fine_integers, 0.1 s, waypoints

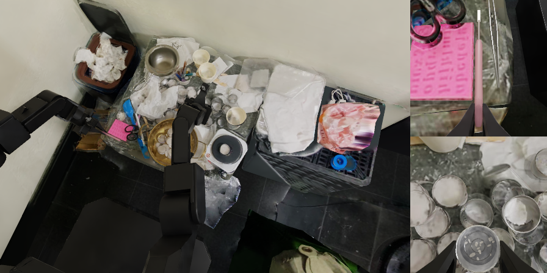R 659 -41 50, 55 -3 -83, -6 -100 0, 37. L 430 283 11, -4 -67 -74, -100 6 0, 7. Camera 293 -206 1062, 25 10 -96, 38 -92 0
65869,-4059,4959,29917,-854,9059,3712,43043,28328,1079,17301,-18422,6658,680

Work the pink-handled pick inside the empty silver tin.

64970,-3916,8379,29828,-755,9403,3105,43047,28229,1468,17251,-18442,6648,0
